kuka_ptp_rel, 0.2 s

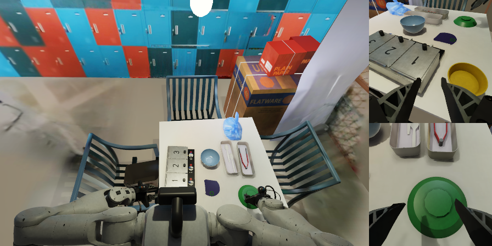R joints -43 30 -12 -124 83 3 -5, 235 -443 96, 56 1 -83, 0 -100 -1, 81. L joints 64 5 -12 -134 -45 -4 -9, 245 113 140, 35 -74 -58, -90 -43 0, 35. Camera -123 -10 1219, 62 -2 -78, -1 -100 2

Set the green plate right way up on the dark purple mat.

R: PTP_REL {A1 -0.20, A2 0.67, A3 -0.31, A4 0.69, A5 -0.36, A6 -0.58, A7 1.32}
R: GRIP(81.8)
L: GRIP(36.1)
